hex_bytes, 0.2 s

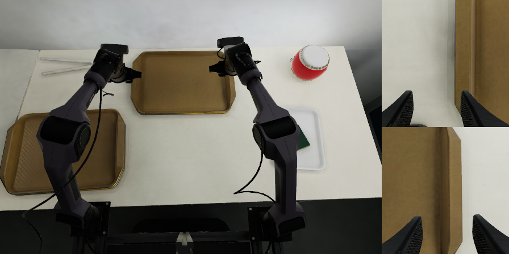R 170 795 540, 8 92 39, 99 -11 4, 46. L -244 807 509, -11 93 35, 99 10 3, 46. Camera 942, 2 93 36, 100 -2 0

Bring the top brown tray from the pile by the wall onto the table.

83086281A7D37FD7F689684886A80082A81581289C
